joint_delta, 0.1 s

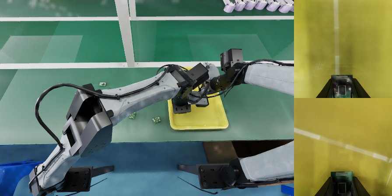R joints -2 102 59 -28 -7 -19, 371 -299 19, 32 12 -94, 32 -95 -1, 22. L joints -58 141 125 -57 8 31, 267 -168 37, 3 -32 -95, -100 0 -3, 22. Camera 57 -5 552, 45 -1 -89, -2 -100 1

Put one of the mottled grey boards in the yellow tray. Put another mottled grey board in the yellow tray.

R504488491531481495478 L504508485530528528478
